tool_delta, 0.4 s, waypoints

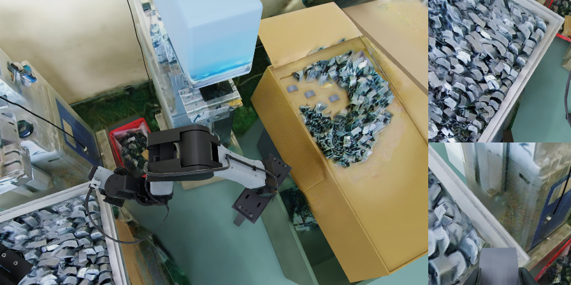R -340 833 213, -85 47 24, 26 -1 97, 21. L -366 512 -34, -35 90 27, 60 0 80, 98. Camera 808, 1 92 39, 100 -1 0

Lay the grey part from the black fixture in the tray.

R467371568529495483493 L500500500500500500500
